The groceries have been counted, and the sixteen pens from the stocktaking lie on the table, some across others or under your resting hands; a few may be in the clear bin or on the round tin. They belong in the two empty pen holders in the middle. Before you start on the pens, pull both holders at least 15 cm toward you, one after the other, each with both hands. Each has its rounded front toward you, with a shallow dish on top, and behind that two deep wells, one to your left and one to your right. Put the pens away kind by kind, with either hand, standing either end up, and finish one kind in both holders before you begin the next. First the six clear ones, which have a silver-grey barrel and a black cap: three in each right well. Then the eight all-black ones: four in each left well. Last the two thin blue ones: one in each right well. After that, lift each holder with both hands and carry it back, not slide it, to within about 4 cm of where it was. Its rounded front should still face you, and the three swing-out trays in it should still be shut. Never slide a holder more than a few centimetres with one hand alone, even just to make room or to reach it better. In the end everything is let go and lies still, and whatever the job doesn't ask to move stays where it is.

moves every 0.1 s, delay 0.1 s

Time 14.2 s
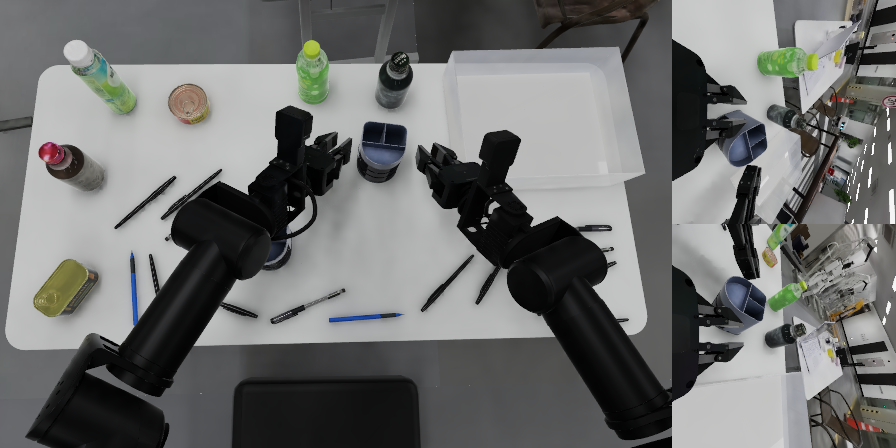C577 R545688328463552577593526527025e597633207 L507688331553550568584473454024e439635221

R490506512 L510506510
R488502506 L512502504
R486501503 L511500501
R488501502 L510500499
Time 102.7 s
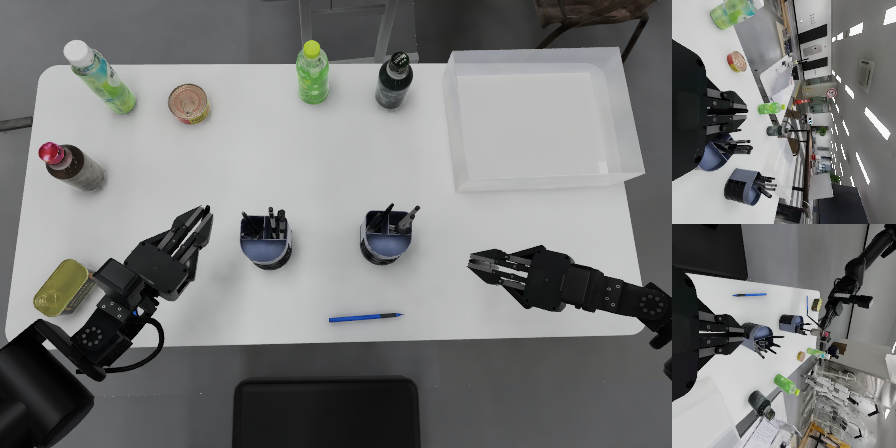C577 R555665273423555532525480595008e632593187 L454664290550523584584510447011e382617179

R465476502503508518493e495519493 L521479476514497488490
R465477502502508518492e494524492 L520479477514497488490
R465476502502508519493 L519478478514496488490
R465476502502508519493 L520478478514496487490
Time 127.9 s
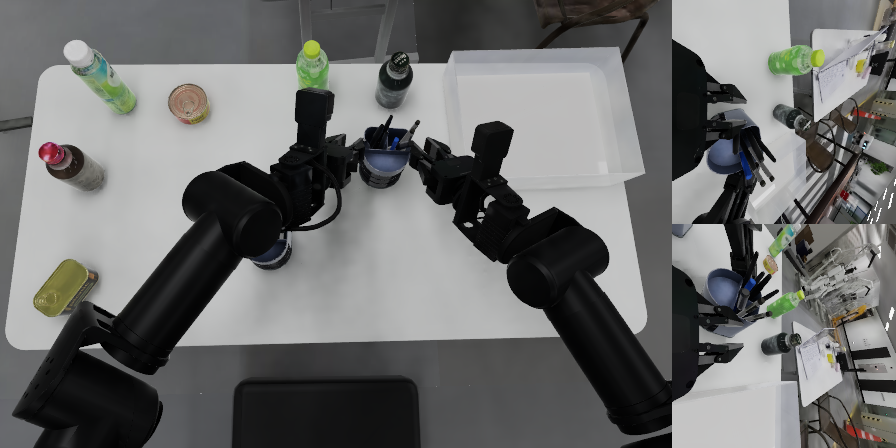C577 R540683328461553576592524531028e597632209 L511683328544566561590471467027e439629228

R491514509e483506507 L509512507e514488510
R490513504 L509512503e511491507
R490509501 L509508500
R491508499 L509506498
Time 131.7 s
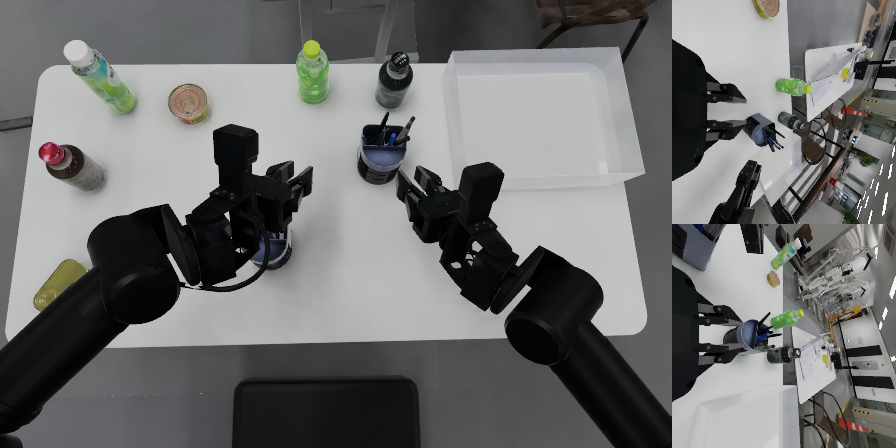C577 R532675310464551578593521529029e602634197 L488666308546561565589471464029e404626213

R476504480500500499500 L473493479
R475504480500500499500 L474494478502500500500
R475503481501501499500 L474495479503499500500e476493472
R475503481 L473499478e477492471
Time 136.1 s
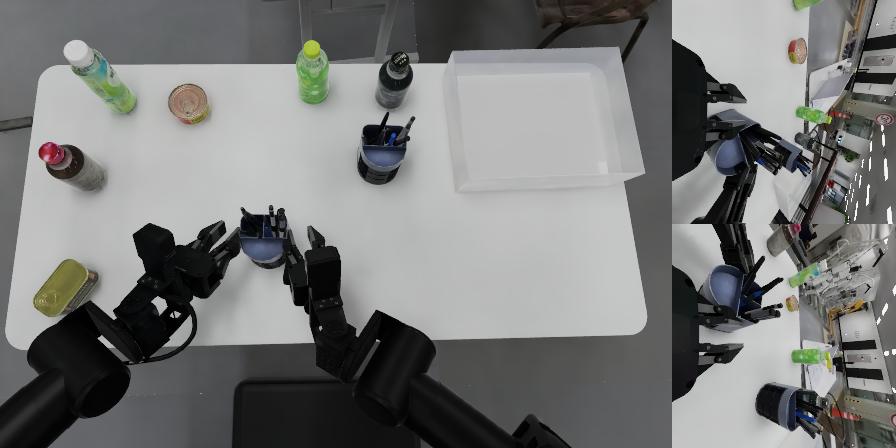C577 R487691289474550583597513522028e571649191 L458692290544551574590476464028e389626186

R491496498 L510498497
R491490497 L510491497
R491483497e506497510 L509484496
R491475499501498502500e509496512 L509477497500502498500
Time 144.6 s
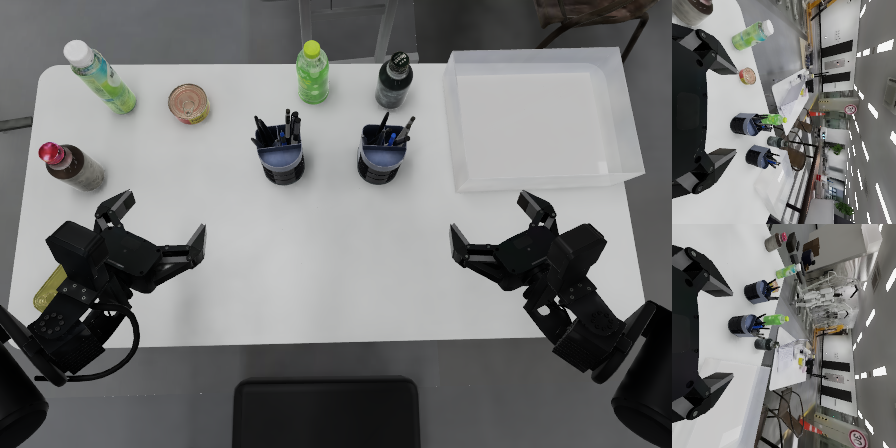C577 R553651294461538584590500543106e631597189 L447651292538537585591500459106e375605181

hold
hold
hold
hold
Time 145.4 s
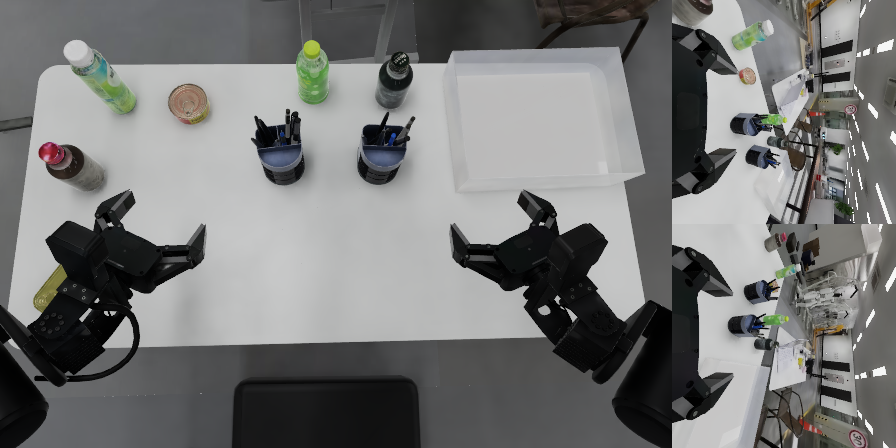C577 R553651294460538584590500543106e631597189 L447651292538537585591500459106e375605181

done
